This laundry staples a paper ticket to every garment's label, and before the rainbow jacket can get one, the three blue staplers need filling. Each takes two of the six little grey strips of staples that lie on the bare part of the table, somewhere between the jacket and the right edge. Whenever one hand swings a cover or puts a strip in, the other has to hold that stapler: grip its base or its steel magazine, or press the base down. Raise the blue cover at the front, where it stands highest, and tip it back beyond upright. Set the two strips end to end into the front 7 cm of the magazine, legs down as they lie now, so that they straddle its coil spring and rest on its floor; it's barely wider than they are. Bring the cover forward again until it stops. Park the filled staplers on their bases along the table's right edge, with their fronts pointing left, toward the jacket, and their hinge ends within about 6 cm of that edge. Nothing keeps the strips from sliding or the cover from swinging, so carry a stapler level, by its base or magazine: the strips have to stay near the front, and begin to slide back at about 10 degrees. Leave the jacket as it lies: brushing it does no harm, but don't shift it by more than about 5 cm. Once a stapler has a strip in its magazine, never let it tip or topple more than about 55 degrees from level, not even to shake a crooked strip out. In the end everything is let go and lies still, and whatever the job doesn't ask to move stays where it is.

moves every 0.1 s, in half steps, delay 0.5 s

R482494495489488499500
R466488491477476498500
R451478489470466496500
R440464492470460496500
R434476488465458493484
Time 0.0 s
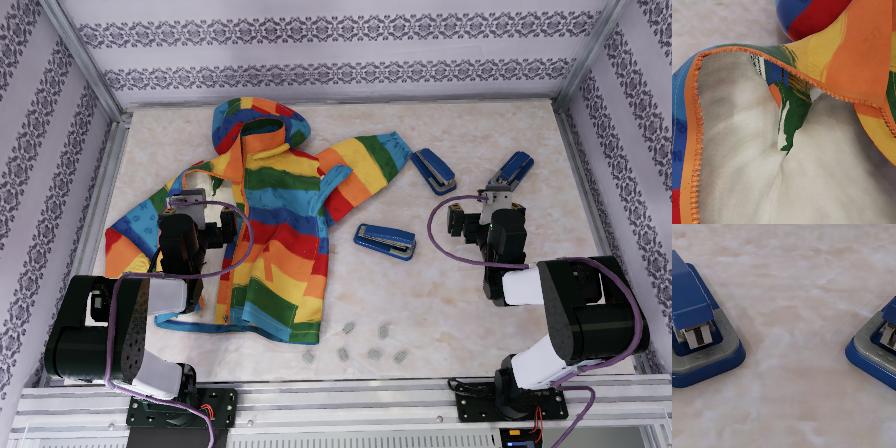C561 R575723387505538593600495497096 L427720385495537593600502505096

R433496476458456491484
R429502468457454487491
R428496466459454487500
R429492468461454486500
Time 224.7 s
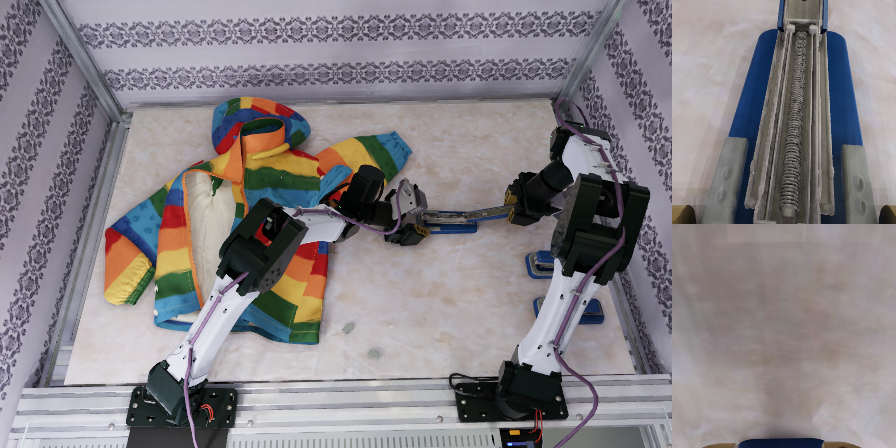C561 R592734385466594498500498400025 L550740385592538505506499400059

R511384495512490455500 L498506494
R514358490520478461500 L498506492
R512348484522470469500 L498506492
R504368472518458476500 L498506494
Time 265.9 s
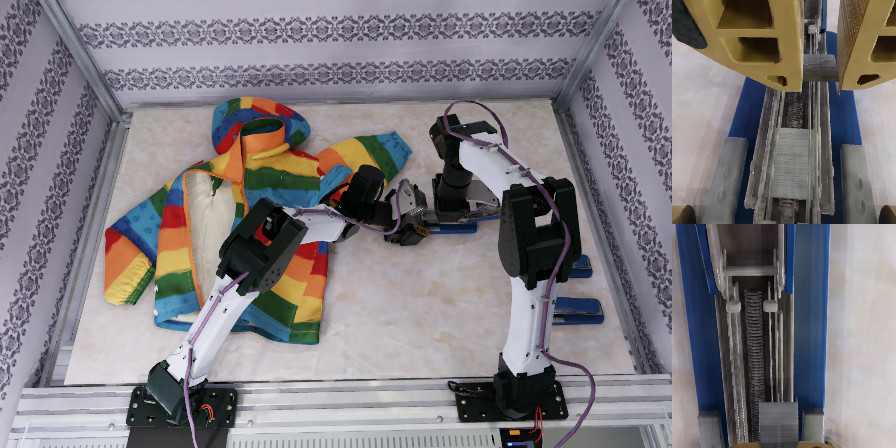C561 R557732384501600496500496400010 L550740385592538505506500400059

R500502506 L498506494
R499502504 L498504494
L498504494
L498504494
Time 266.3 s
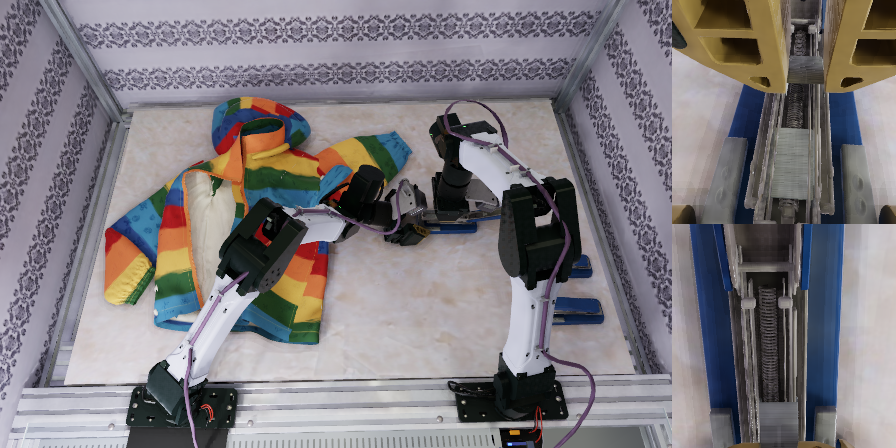C561 R557732385500600497499497400010 L550740385592538505506500400059

L498504494
L498504494
L498504494
L498504494
L498504494
L498504494
R501492502 L498504494
R500482500 L498504494
R500476500 L498504494
R500470500 L498504494
R499470504 L498504494
R500472508 L498504494
R500474508 L498504494
R500476506 L498504494
R499482498 L498504494
R498484492 L498504494
R498482492 L498504494
R498482492 L498504494
R499486490 L498504494
R501492483493498498491 L498504494
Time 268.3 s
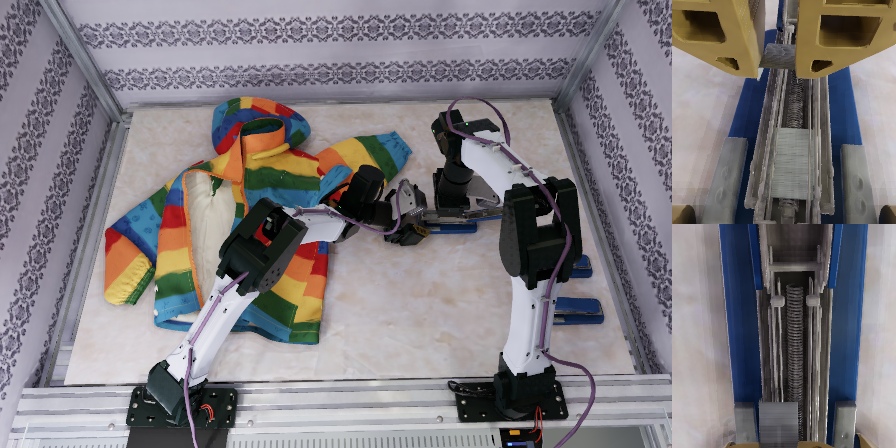C561 R557731387499600499499499400010 L550740385592538505506500400059

R501496481491498498491 L498504494
R500496485493498498491 L498504494
R500496492 L498504494
L498504494
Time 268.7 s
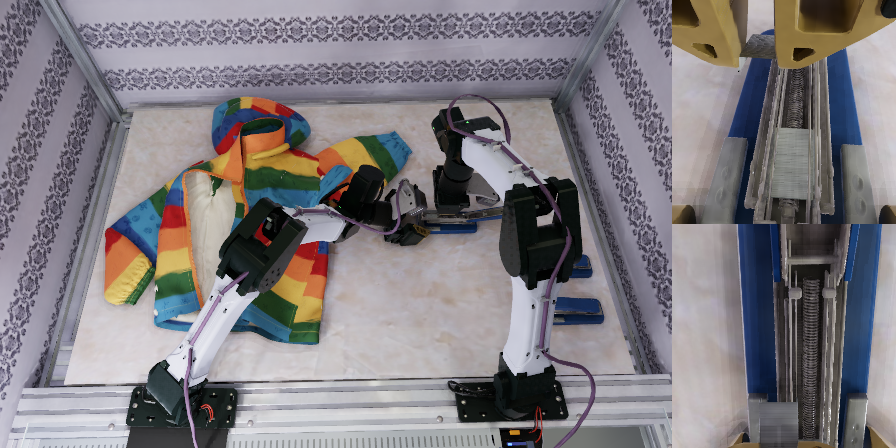C561 R557729388499600501499501400010 L550740385592538505506500400059

L498504494
L498504494
L498504494
R498504501 L498504494
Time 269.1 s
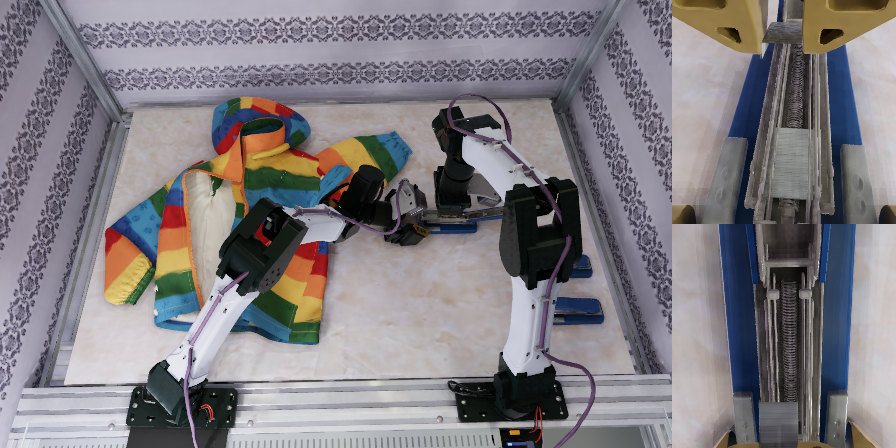C561 R557728386500600498499498400010 L550740385592538505506500400059

R498506499 L498504494
R497508497502498499491 L498504494
R495510495 L498504494
R495514495 L498504494
R495516495 L498504494
R495516497 L498504494
R494514502 L498504494
R494514502 L498504494
R492516502 L498504494
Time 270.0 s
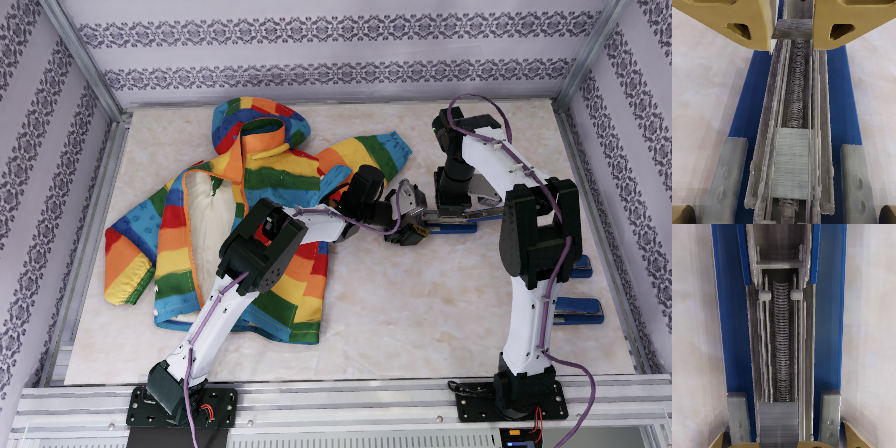C561 R558729386500600497499497400010 L550740385592538505506500400059

R494518502 L498504494
R494518502 L498504494
R492518502 L498504494
R492518502 L498504494
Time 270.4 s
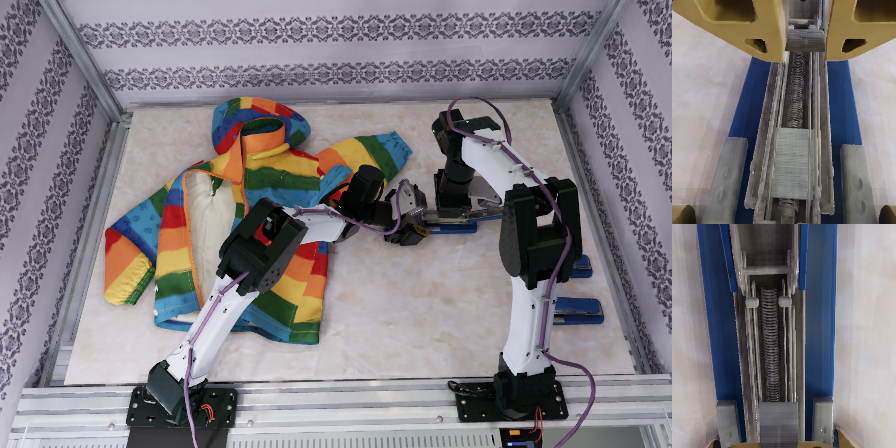C561 R558730385500600496499496400010 L550740385592538505506500400059

R492516502 L498504494
R494516502 L498504494
R494514502 L498504494
R494514500 L498504494
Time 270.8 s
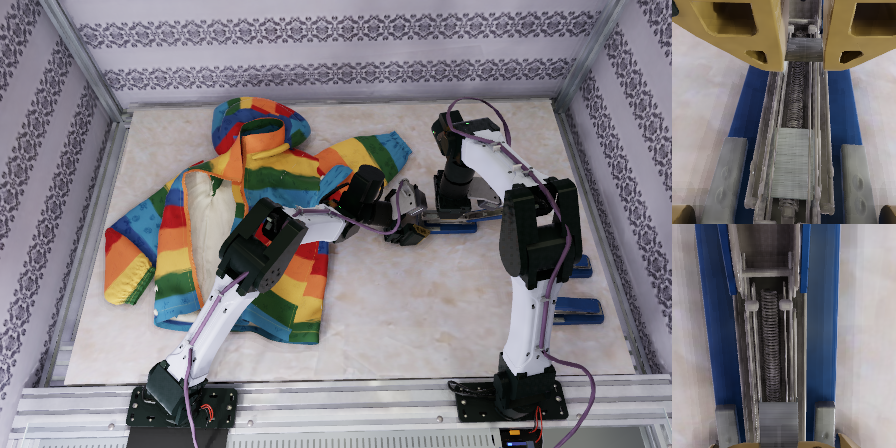C561 R558731385500600496499496400010 L550740385592538505506500400059

R494514500 L498504494
R494514500 L498504494
R494510502 L498504494
R495504505 L498504494
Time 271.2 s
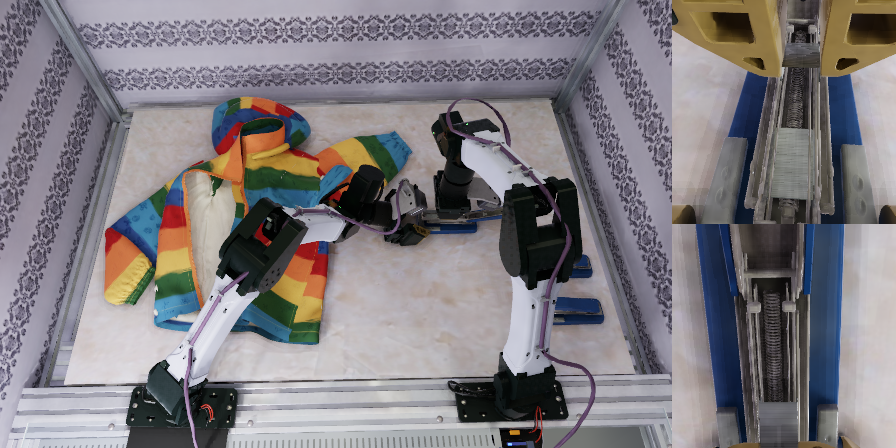C561 R558731385500600497499497400010 L550740385592538505506500400059

R499500504 L498504494
L498504494
L498504494
L498504494
L498504494
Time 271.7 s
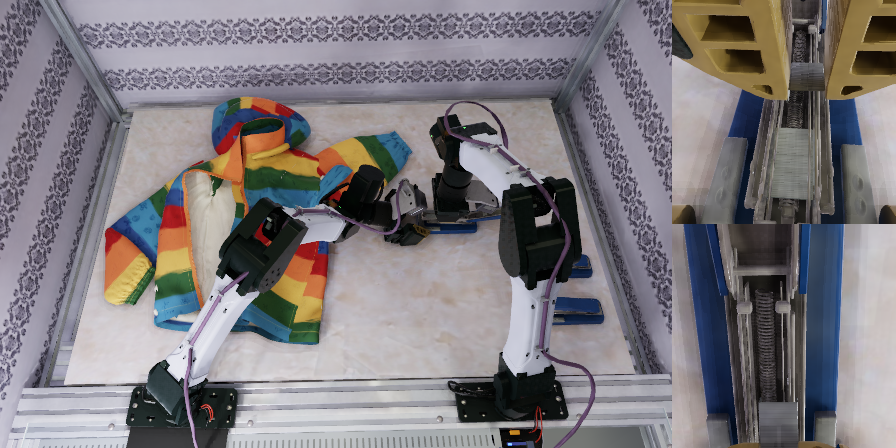C561 R557733385500600497500497400010 L550740385592538505506500400059

L498504494
L498504494
L498504494
L498504494
L498506494
L498504494
L498504494
L498504494
R501492502 L498504494
R500488500 L498504494
R501480502 L498504494
R501474502 L498504494
R501472504 L498504494
R500470506 L498504494
R500472506 L498504494
R499476504 L498504494
R499480502 L498504494
R498484499 L498504494
R499486496 L498504494
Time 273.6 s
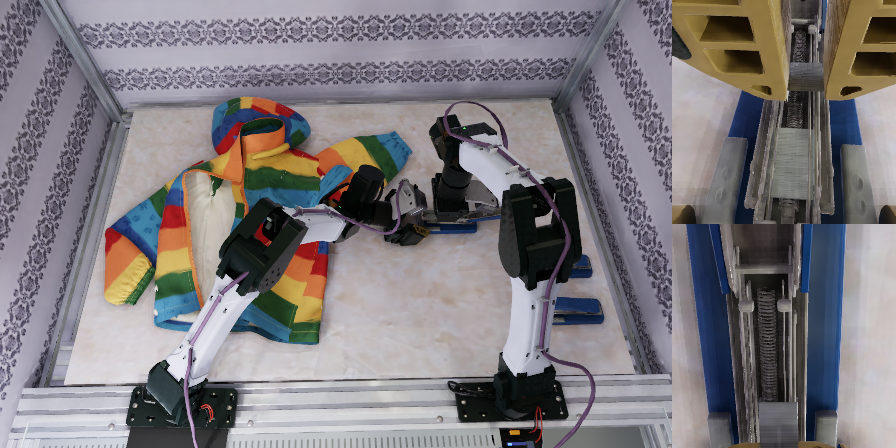C561 R557732385501600497500497400010 L550740385592538505506500400059

R500490492 L498504494
R501496487494498500491 L498504494
R501500489494498500491 L498504494
R500502492 L498504494
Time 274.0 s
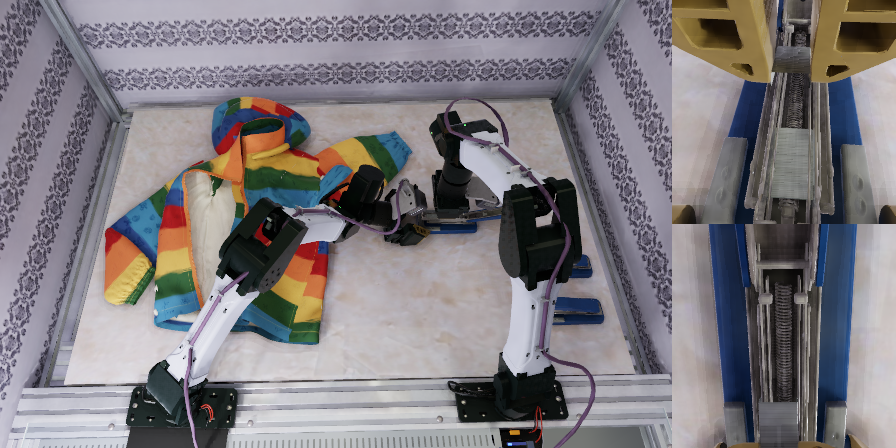C561 R557730387501600500500500400010 L550740385592538505506500400059

R499504496 L498504494
R499504498 L498504494
R498504501 L498504494
R498504501 L498504494
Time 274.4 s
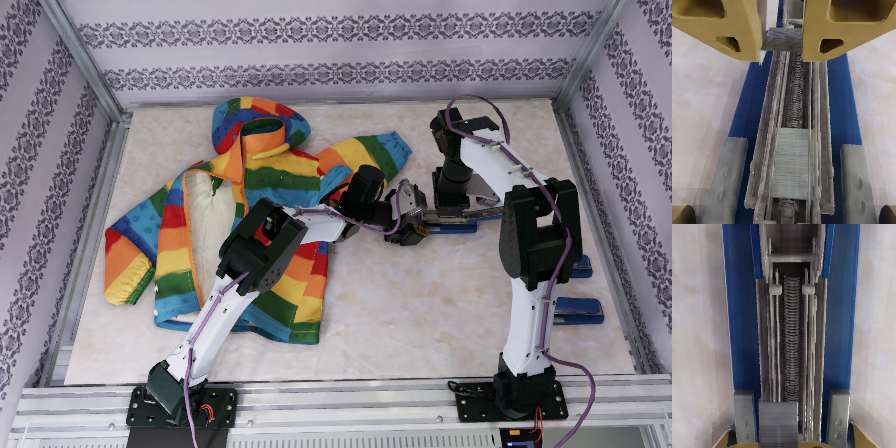C561 R557729386501600499500499400010 L550740385592538505506500400059

R498504501 L498504494
R498504501 L498504494
R498504501 L498504494
R498504501 L498504494
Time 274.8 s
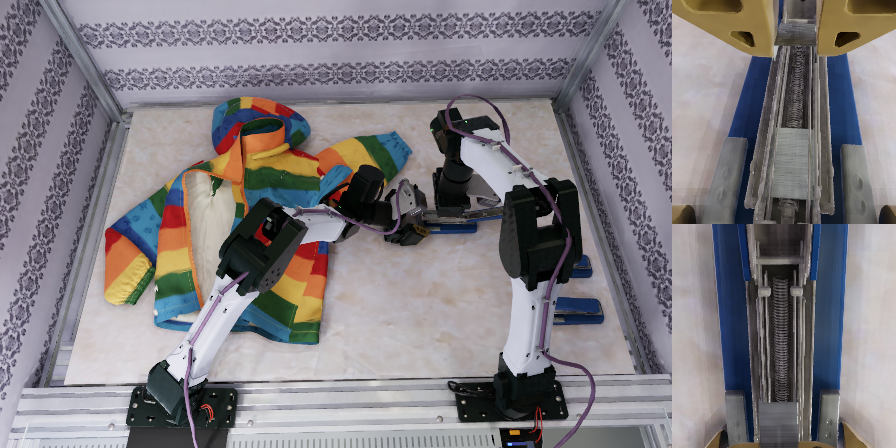C561 R557729386501600498500498400010 L550740385592538505506500400059

L498504494
L498504494
L498504494
L498504494
L498504494
L498504494
L498504494
L498504494
R500506500 L498504494
R500508500 L498504494
R498510499 L498504494
R498512499 L498504494
R498516499 L498504494
R498518499 L498504494
R498520499 L498504494
R499524498 L498504494
R499526496 L498504494
R498528494 L498504494
R500528494 L498504494
R498530494 L498504494
R498528494 L498504494
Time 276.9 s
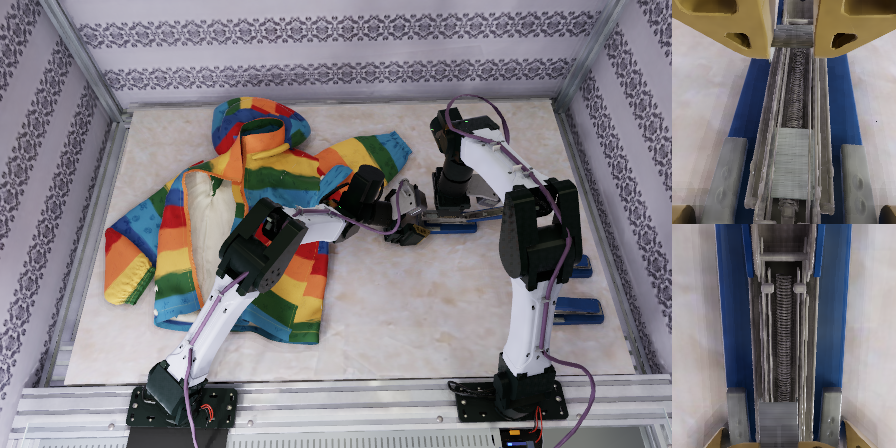C561 R557729386500600499501499400010 L550740385592538505506500400059

R500526494 L498504494
R500526494 L498504494
R500526492 L498504494
R500522494 L498504494
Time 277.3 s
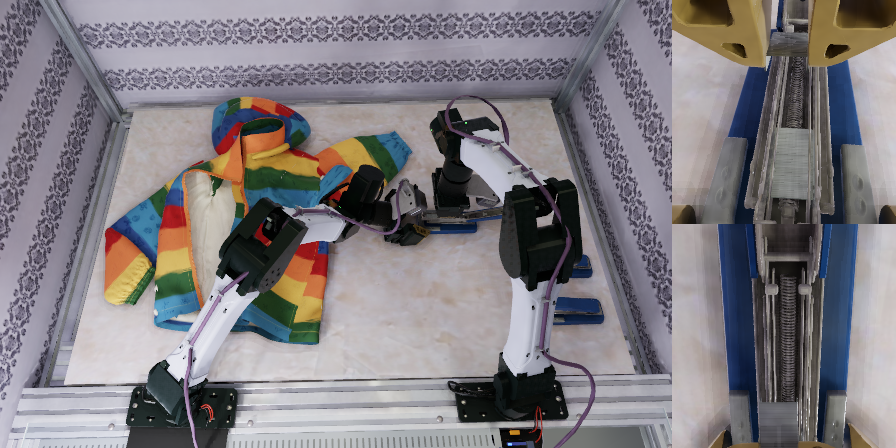C561 R557729386500600499501499400010 L550740385592538505506500400059

R499514496 L498504494
R498510501 L498504494
R498506501 L498504494
L498504494
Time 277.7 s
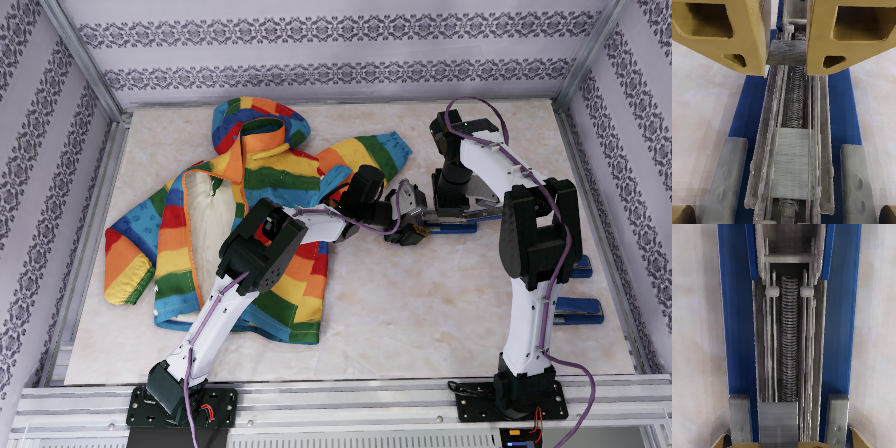C561 R557731386500600499501499400010 L550740385592538505506500400059

L498504494
L498504494
L498504494
R500498500500502500514 L498504494
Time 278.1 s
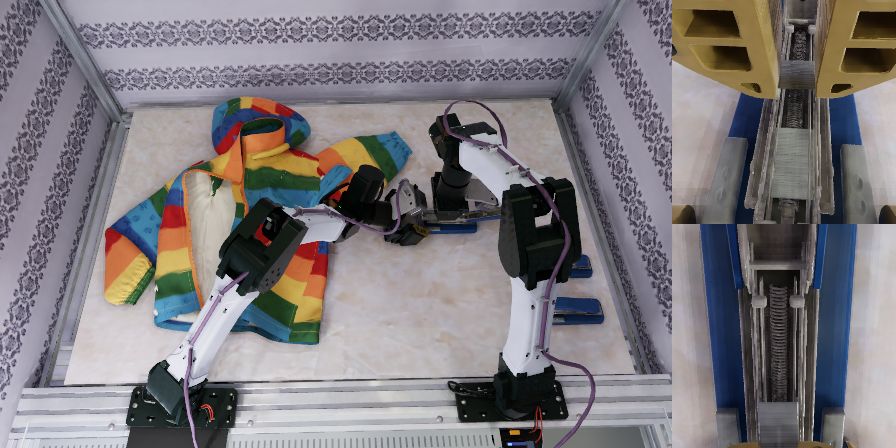C561 R557733386500600498501498400010 L550740385592538505506500400059

R500500500500502500511 L498504494
R500498500500502500508 L498504494
L498504494
L498504494
L498504494
L498506494
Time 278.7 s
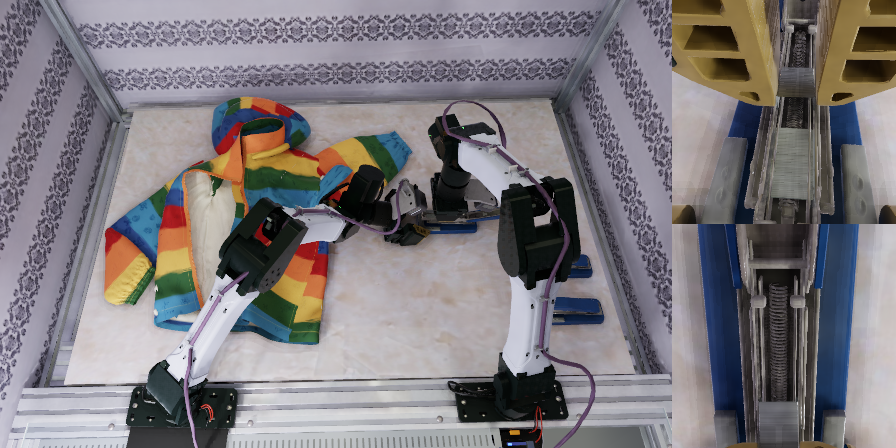C561 R557733386500600498501498400021 L550740385592538505506500400059

L498506494
R504472499 L498504494
R508444498 L498504494
R527404499500500506540 L498504494
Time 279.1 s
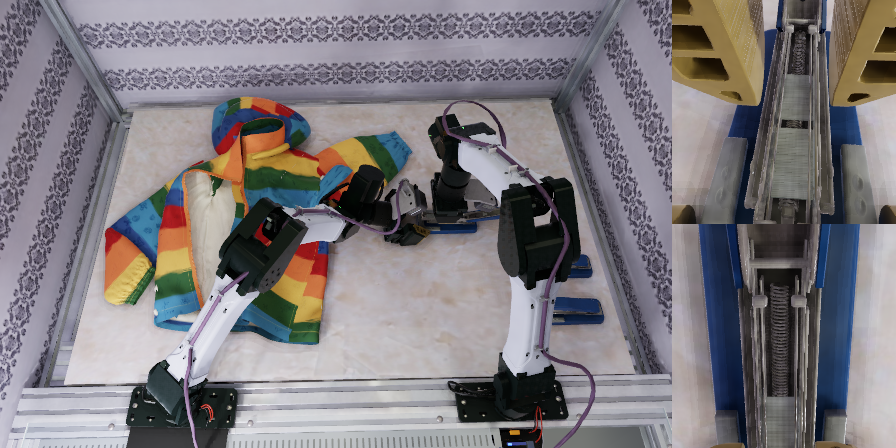C561 R557733386500600498501498400021 L550740385592538505506500400059

R546370499501500510540 L498504494
R569378493499498513524 L498504494
R589394483498498513500 L498504494
R592410474498494513500 L498504494
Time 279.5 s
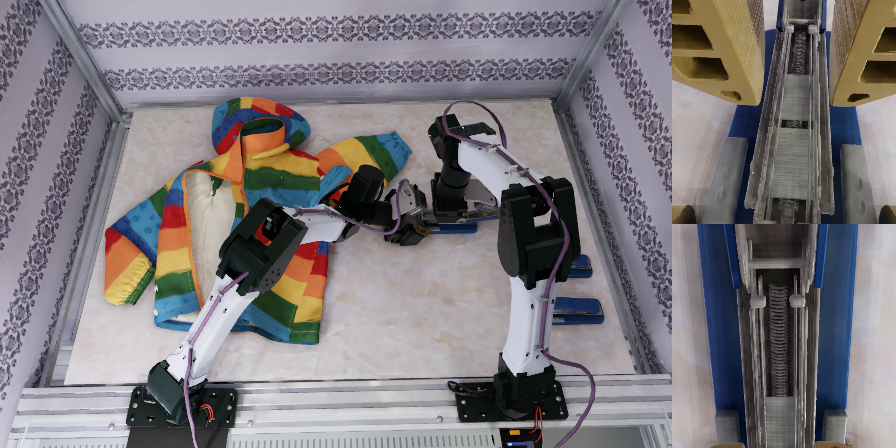C561 R557732386500600498500498400021 L550740385592538505506500400059

R559426475501492510500 L498504494
R557442482505490511500 L498504494
R566458483506490513500 L498504494
R580466488508490514500 L498504494
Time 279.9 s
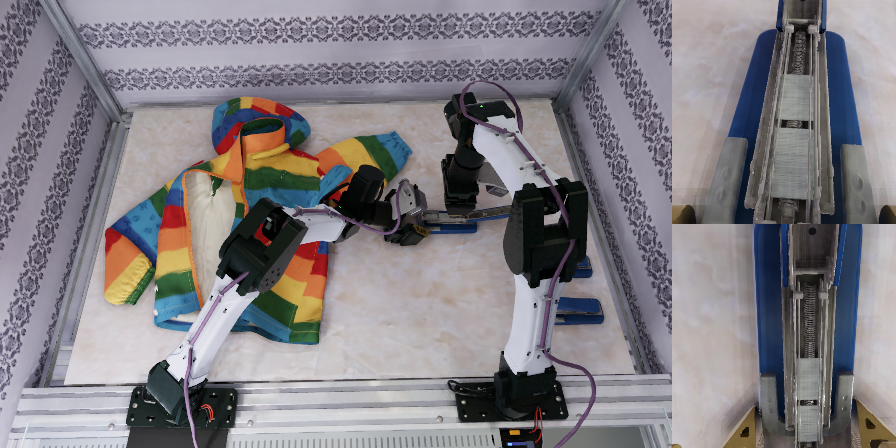C561 R564720389496600498497498400061 L550740385592538505506500400059

R568468489507492510500 L498504494
R559490487506492507500 L498504494
R547512489506490507500 L498504494
R547532489504490507500 L498504494
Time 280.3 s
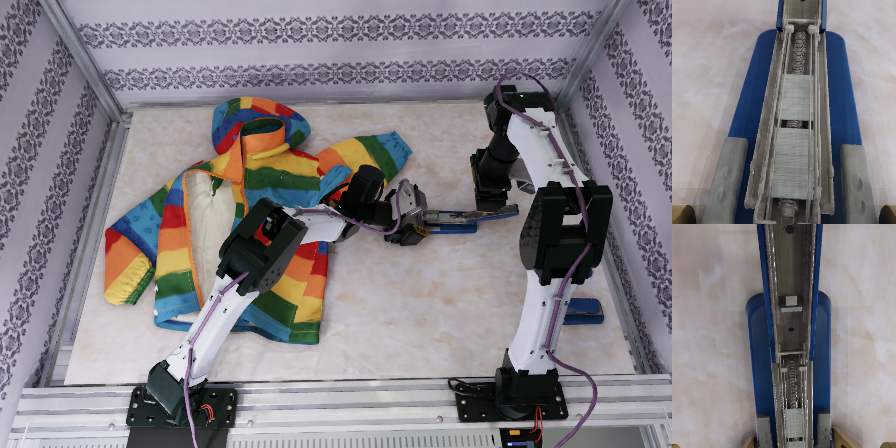C561 R574717387490599495498495400062 L550740385592538505506500400059

R543524498508492506500 L498504494
R538526508510496507500 L498504494
R524530510510494512500 L498504494
R514538506508494514500 L498504494
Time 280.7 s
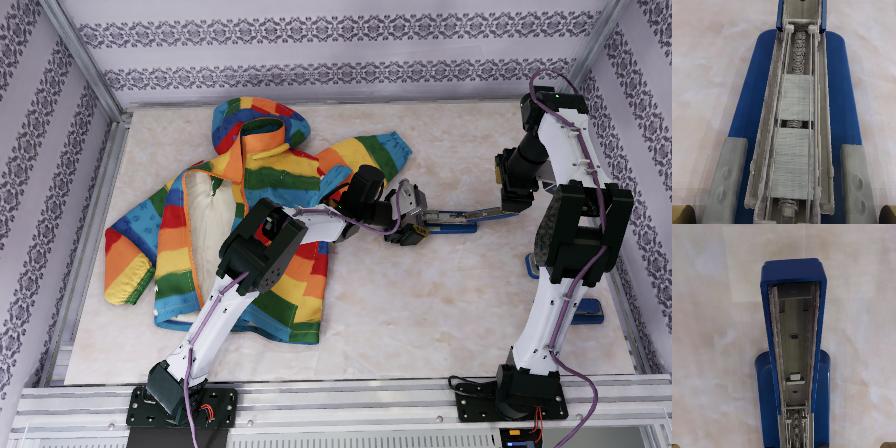C561 R585718386487599495498494400062 L550740385592538505506500400059

R514538506506494515500 L498504494
R512530507505496511500 L498504494
R509524508506496513500 L498504494
R505520505506496515500 L498504494
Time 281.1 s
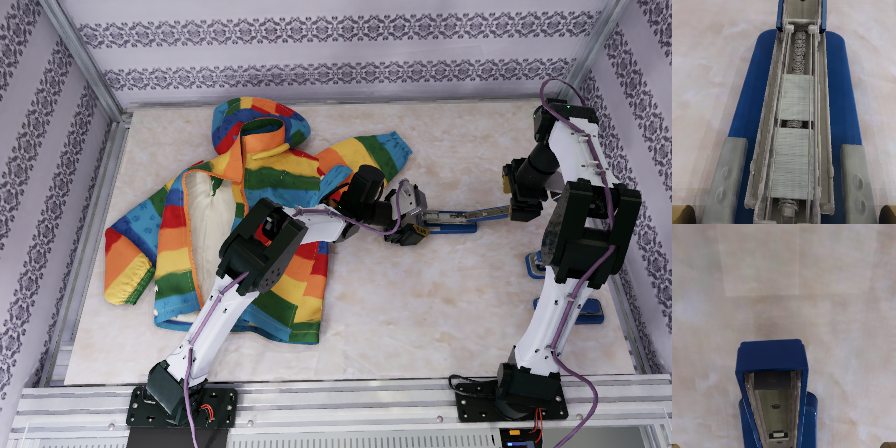C561 R590723385484599495499495400062 L550740385592538505506500400059

R507520502505496517500 L498504494
R506522500504498520500 L498504494
R506522500504498520500 L498504494
R502522499504496520500 L498504494
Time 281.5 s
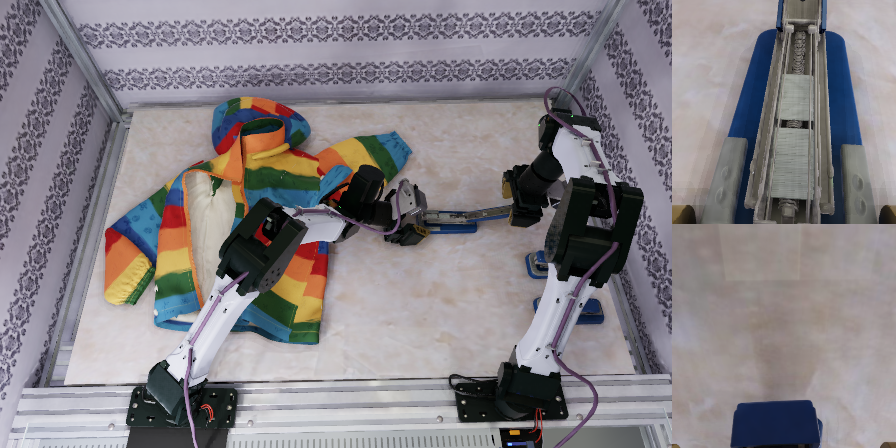C561 R591728385478598496500496400062 L550740385592538505506500400059

R502514499504496515500 L498504494
R502508501503496512500 L498504494
R504502501504496507500 L498504494
R506502500504498505500 L498504494
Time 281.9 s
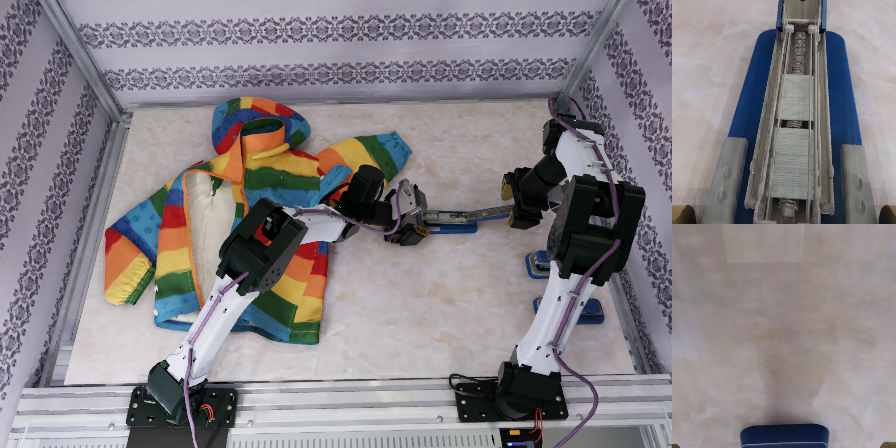C561 R591731385471596497499497400062 L550740385592538505506500400059

R506500500 L498504494
R508500500 L498504494
R506500500 L498504494
R504502499 L498504494
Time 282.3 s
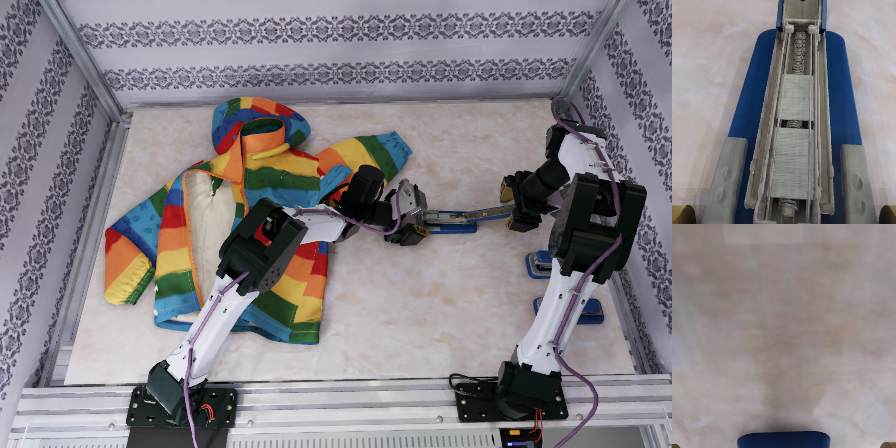C561 R591733385466594497500497400062 L550740385592538505506500400059

L498504494
L498504494
L498504494
L498504494
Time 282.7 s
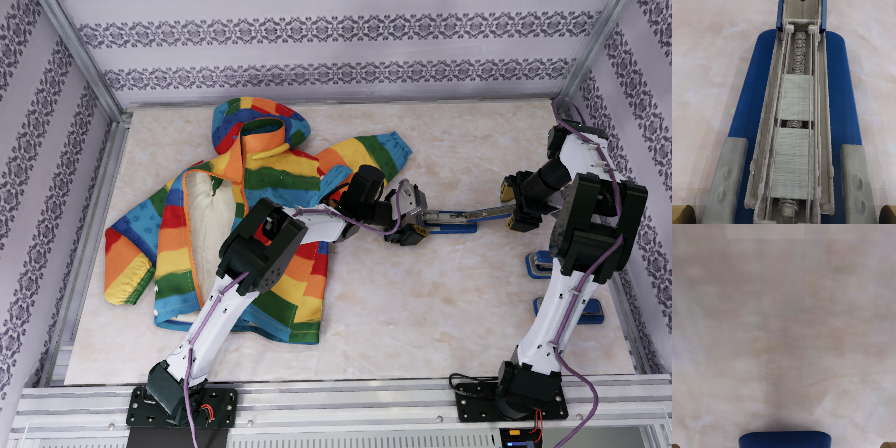C561 R592733386465594498501498400062 L550740385592538505506500400059

L498504494
R500500500500500500460 L498504494
R500500500500500500460 L498504494
R500500500500500500478 L498504494
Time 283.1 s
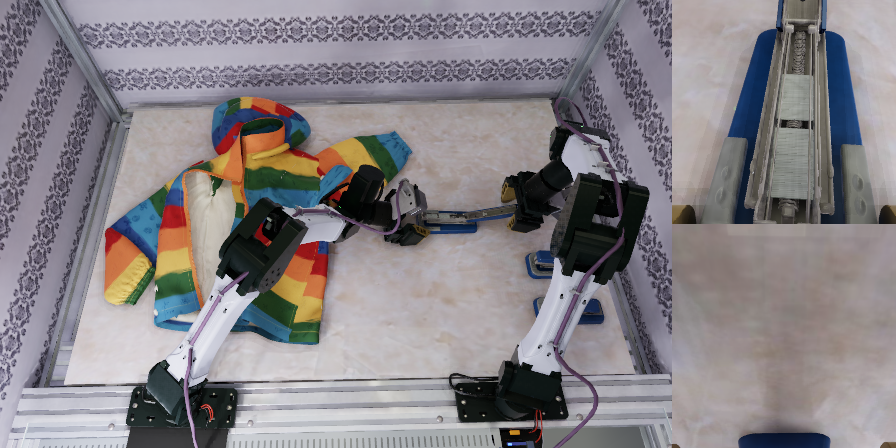C561 R592733386464593498501498400062 L550740385592538505506500400059

L498504494
L498504494
L498504494
L498504494
L498504494
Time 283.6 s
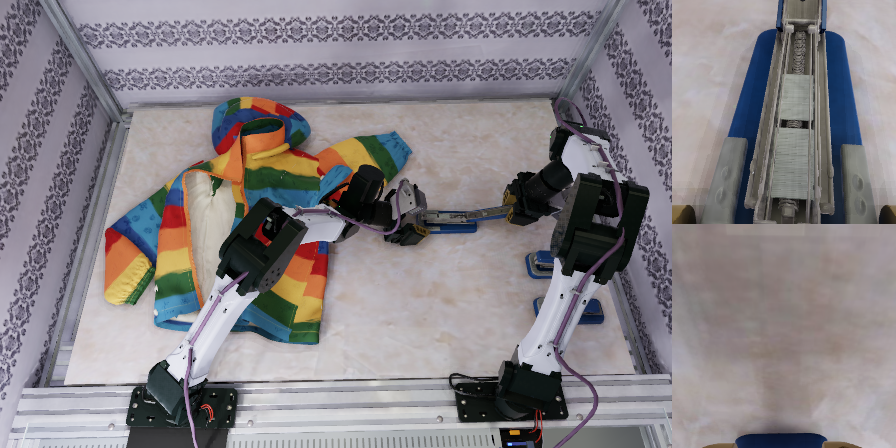C561 R591733385464593498501498400025 L550740385592538505506500400059

L498504494
L498504494
R496472501 L498504494
R490446501 L498504494
R470424502 L500504494
R452402501500500500507 L498504494
R432396501 L498504494
R411392500 L498504494
R393396495505498503500 L500504494
R374400488506498507500 L504504491
R388416486503498512500 L507504488
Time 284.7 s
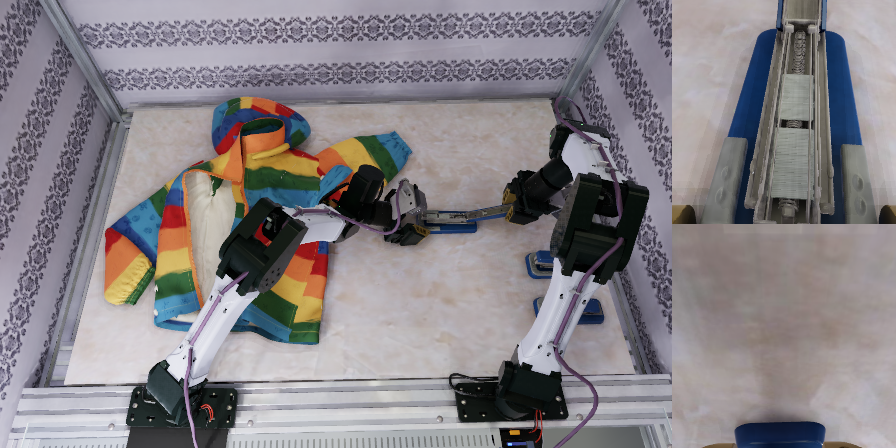C561 R590731385464593496500496400025 L550740386592538506506500400059

R382438486502498514500 L507504488
R382460488500500515500 L507504488
R399466487502500514500 L507504488
R392486487502498514500 L507504488
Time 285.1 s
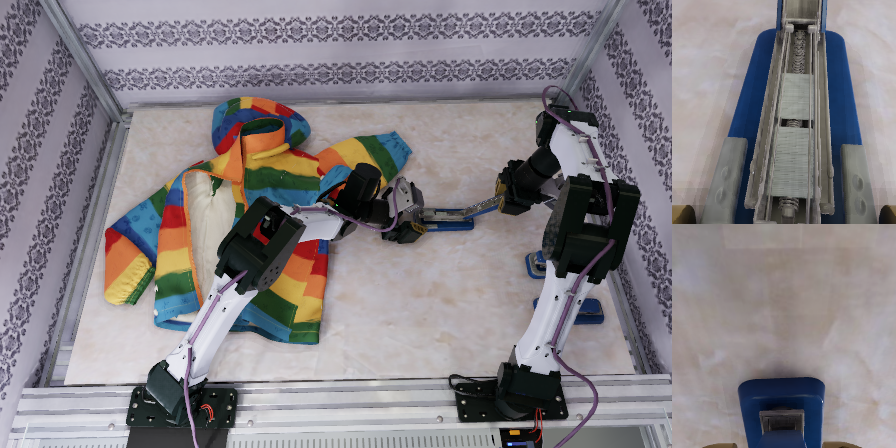C561 R583724387471596497500497400025 L549740387592538506507499400059

R390504488502498514500 L507504488
R409504488501500512500 L507504488
R416524489499500511500 L507504488
R424536490499502511500 L507504488
